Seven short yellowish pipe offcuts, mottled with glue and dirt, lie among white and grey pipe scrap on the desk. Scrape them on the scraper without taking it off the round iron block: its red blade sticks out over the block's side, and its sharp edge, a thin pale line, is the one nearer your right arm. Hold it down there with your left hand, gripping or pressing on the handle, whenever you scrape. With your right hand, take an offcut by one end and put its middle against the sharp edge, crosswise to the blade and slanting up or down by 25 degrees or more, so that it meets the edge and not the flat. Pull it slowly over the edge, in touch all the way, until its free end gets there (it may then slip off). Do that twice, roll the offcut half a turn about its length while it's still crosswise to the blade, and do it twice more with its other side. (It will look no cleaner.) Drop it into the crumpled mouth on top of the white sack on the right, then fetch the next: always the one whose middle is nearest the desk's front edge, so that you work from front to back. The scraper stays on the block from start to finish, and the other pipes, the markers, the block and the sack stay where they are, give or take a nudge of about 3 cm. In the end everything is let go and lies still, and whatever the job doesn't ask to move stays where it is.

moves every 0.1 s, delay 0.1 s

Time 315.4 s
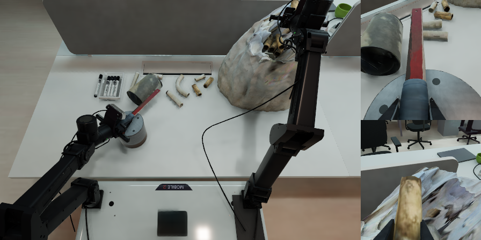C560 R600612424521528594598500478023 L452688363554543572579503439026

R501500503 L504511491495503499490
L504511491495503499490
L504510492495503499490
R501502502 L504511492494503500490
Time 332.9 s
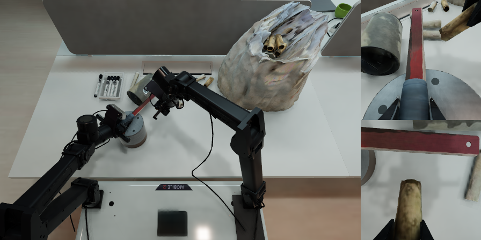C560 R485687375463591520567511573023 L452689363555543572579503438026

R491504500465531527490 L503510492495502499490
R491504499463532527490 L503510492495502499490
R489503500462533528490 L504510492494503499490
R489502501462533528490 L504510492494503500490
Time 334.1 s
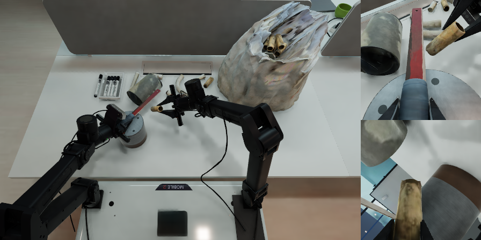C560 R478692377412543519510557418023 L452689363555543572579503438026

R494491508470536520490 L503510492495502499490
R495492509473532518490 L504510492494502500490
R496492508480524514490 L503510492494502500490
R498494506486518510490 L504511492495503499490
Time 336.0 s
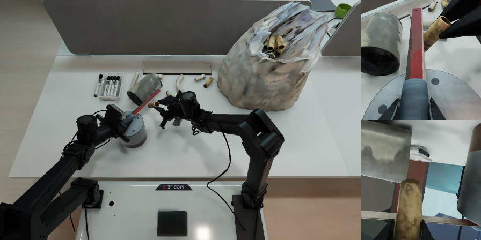C560 R476689381419536546457517411023 L452689363555543572579503438026

R498499501 L504510492495503500490
R497497502 L503511492495502500490
R495495504 L504510492495502499490
R494495504 L504510492495503499490
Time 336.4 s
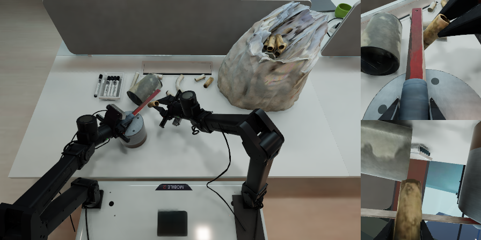C560 R475687382419535546457517411023 L452689363555543572579503438026

R496499503 L504510492494503499490
R497498503 L504510492495503500490
R498496501 L504510492495503500490
R499494500 L503510492495503500490
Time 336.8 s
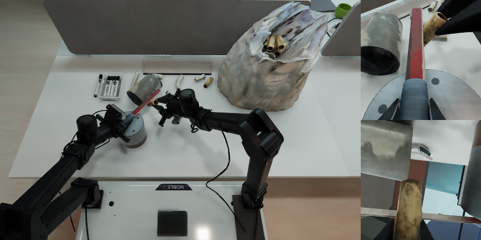C560 R475688382419537546457516411023 L452689363555543572579503439026

R501491499 L503510492495503500490
R503488497 L504510492495503500490
R504487497 L504510492495503500490
R504486497 L504510492495503499490
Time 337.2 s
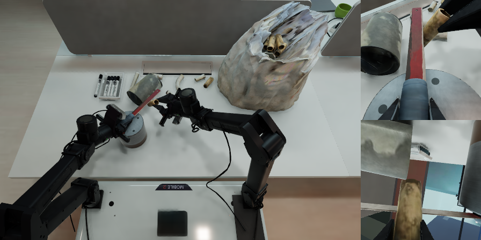C560 R476686381419538546457516411023 L452689363554543572579503439026

R504485496 L504510492495503499490
R504485496 L504510492495503499490
R504485497 L504510492495503500490
R504485497 L504510492495503500490
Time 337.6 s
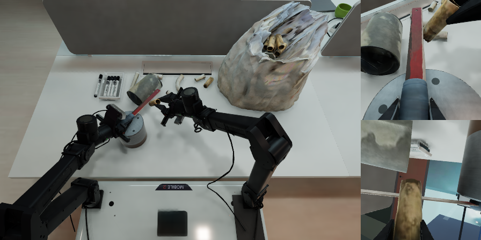C560 R478682379419538546457516411023 L452689363554543572579503439026

R505485497 L504510492495503500490
R504485496 L504510492495503499490
R506493495 L504510492495503499490
R509505492 L504510492495503499490
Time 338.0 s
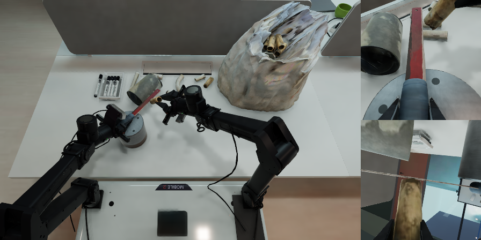C560 R480677378419535546457517411023 L452689363554543572579503439026

R510513492 L504510492495503499490
R509511493 L504510492495503499490
R501512500 L504510492495503499490
R493514506 L504510492495503499490
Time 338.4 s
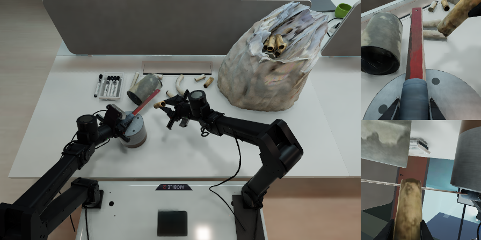C560 R483682375419536546457516411023 L452689363554543572579503439026

R486519511 L504510492495503499490
R482522513 L504510492495503499490
R482511514 L504510492495503499490
R485501513 L504510492495503499490
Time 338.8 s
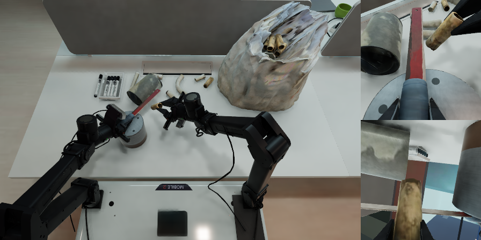C560 R477689380419536545457516411023 L452689363554543572579503439026

R489493510 L504510492495503499490
R491494507 L504510492495503499490
R495499504 L504510492495503499490
R496499503 L504510492495503500490
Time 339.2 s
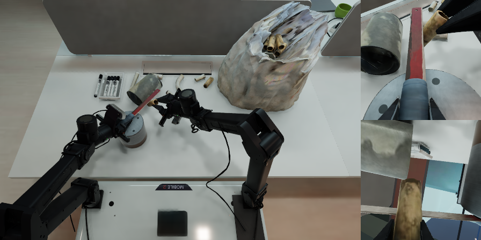C560 R475687382419536546457516411023 L452689363554543572579503439026

R498497502 L504510492495503500490
R499495501 L504510492495503500490
R501492499 L504510492495503500490
R503489498 L504510492495503500490
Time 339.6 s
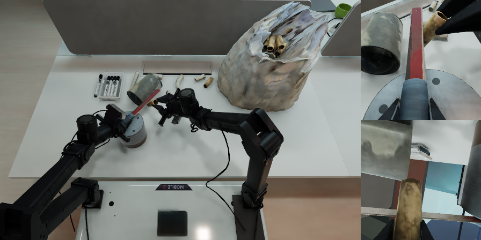C560 R475687382419537545457516411023 L452689363554543572579503439026

R504487497 L504510492495503500490
R504486497 L504510492495503499490
R504486497 L504510492495503499490
R504486497 L504510492495503499490
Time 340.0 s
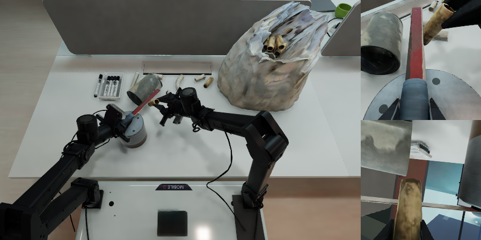C560 R476684380419538545457516411023 L452689363554543572579503439026

R504485497 L504510492495503500490
R504485496 L504510491495503500490
R504485496 L504510491495503500490
R504485497 L504510492495503499490
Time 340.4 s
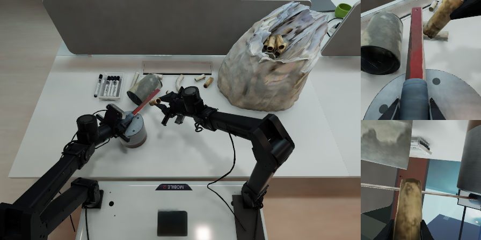C560 R478680378419538546457516411023 L452689363554543572579503439026

R506487496 L504510492495503499490
R508493494 L504510492495503499490
R517487493503501497490 L504510492495503499490
R523477494507501495490 L504510492495503499490
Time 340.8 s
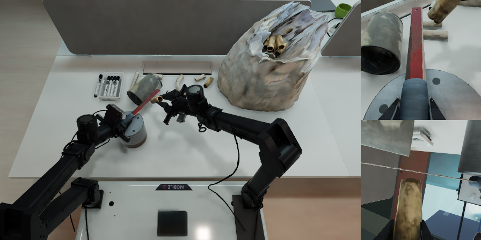C560 R483672376419534548457519412023 L452689363554543572579503439026

R532462502517502488490 L504510492495503499490
R537456508524503482490 L504510492495503499490
R543454514530505475490 L504510492495503499490
R545456517533505470490 L504510492495503499490
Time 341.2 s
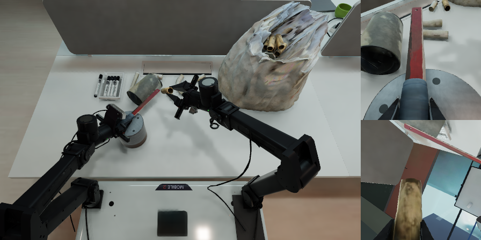C560 R495655379426532559459549423023 L452689363554543572579503439026

R547460519532506465490 L504510492495503499490
R549462520531506463490 L504510492495503499490
R551464521528505461490 L504510492495503499490
R553465521526506459490 L504510492495503499490
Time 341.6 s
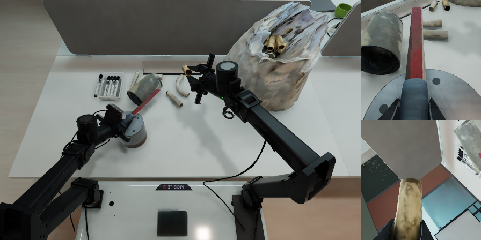C560 R513638387444531577484587454023 L452689363554543572579503439026

R554467522523506457490 L504510492495503499490
R555469522521506455490 L504510492495503499490
R556472523517506454490 L504510492495503499490
R556476524514506453490 L504510492495503499490
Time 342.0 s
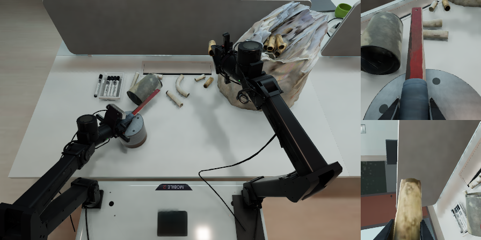C560 R534623396467528590530594481023 L452689363554543572579503439026

R558479525511506451490 L504510492495503499490
R559480525508506451490 L504510492495503499490
R561483525505507450490 L504510492495503499490
R562485524502507450490 L504510492495503499490
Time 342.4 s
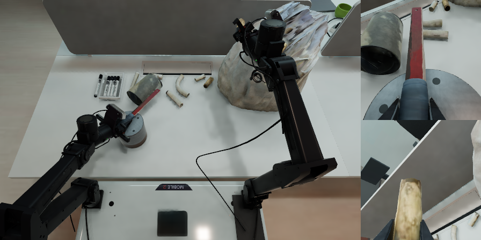C560 R560612408495527596581558488023 L452689363554543572579503439026

R563490525498507452490 L504510492495503499490
R563494525496507454490 L504510492495503499490
R563500525495505463490 L504510492495503499490
R562503524494504471490 L504510492495503499490
